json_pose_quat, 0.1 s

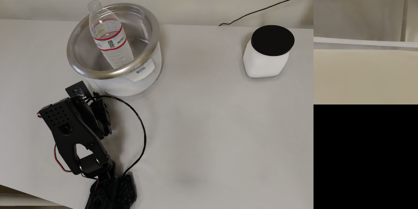R 221 149 14, 81 52 -26, -55 83 -5, 98. Camera -8 -183 473, 43 24 -87, 19 -97 -17
{"arm": {"position": [0.221, 0.149, 0.014], "rotation": [0.589, -0.242, 0.755, 0.155], "gripper": 0.098}}

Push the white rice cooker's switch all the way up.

{"arm": {"position": [0.225, 0.150, 0.023], "rotation": [0.584, -0.242, 0.759, 0.153], "gripper": 0.099}}
